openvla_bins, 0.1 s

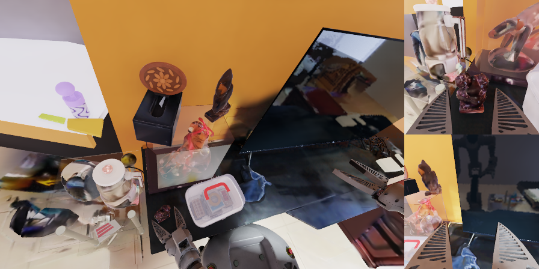R 527 121 607, -47 -48 74, 88 -21 43, 104. L -166 363 735, -57 -35 74, 82 -35 46, 94. Camera 888, 19 -61 -77

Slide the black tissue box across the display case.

119 124 129 131 124 123 205 130 126 120 130 131 124 194
